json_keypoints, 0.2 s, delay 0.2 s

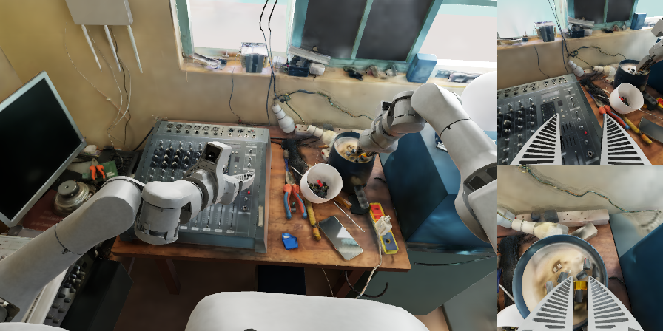R 745 -338 151, 46 -6 -89, -12 -99 0, 21. L 519 71 280, 76 -31 -57, -38 -92 -1, 69. Camera 1 36 888, 66 1 -75, 5 -100 3
{"right": {"points": [689.3, -331.1, 257.4, 747.1, -317.4, 151.2, 742.3, -358.5, 151.3]}, "left": {"points": [428.3, 107.7, 348.6, 502.5, 29.6, 279.5, 536.3, 111.8, 280.1]}}

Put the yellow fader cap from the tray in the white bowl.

{"right": {"points": [689.4, -329.6, 299.2, 746.8, -320.8, 193.0, 743.2, -351.8, 193.1]}, "left": {"points": [428.2, 107.8, 348.4, 502.4, 29.3, 279.3, 536.6, 112.7, 280.1]}}
